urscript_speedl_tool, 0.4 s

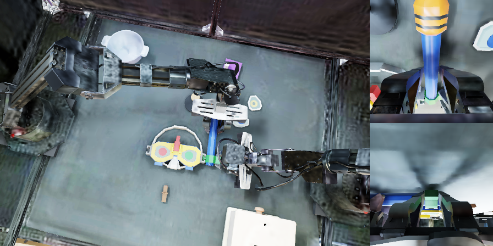R 107 708 81, -71 70 9, -12 1 -99, 21. L 93 704 173, -4 96 -27, 99 0 -14, 21. Camera 727, 1 96 27, 100 -1 0

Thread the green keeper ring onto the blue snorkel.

speedl(in_tool([0.006, 0.000, -0.001, -0.01, 0.00, -0.01]), a=5) # right
rq_move(255) # right
speedl(in_tool([-0.001, 0.000, 0.001, 0.00, 0.00, 0.00]), a=5) # left
rq_move(255) # left
